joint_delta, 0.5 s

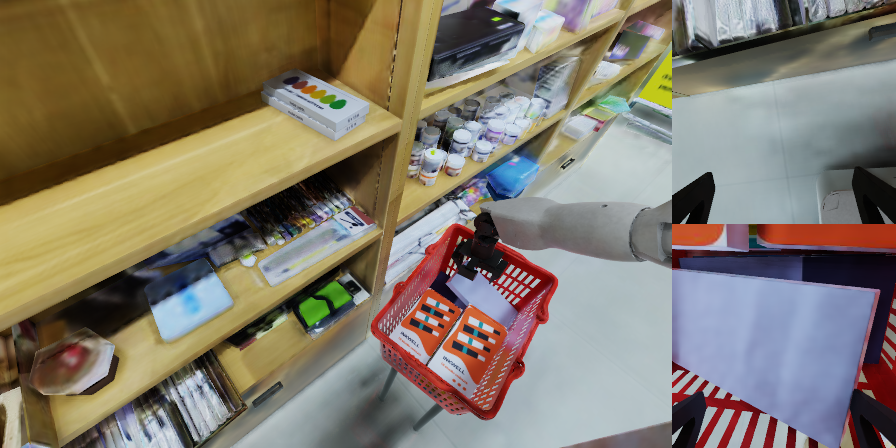R joints -22 -69 61 68 18 17 57, 384 -615 -473, -17 1 -99, 95 28 -16, 90. L joints -32 8 0 -99 0 38 0, 314 281 -548, 49 7 -87, -7 -99 -12, 83. Torso joints -252. Base. Head -34 50. Camera 182 17 373, 53 -36 -77, -56 -83 0

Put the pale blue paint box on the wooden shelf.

R512419496584456486568500 B500500500
